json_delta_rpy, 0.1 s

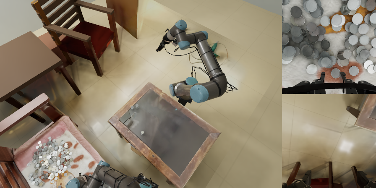R 380 -533 428, 48 1 -88, -3 100 -1, 88. L 415 591 43, 8 -15 -99, 84 55 -2, 32. Camera 51 436 1373, 23 -44 -87, -89 -46 0

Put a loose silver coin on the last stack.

{"left": {"position": {"x": 7.5, "y": 5.1, "z": -3.0}}}
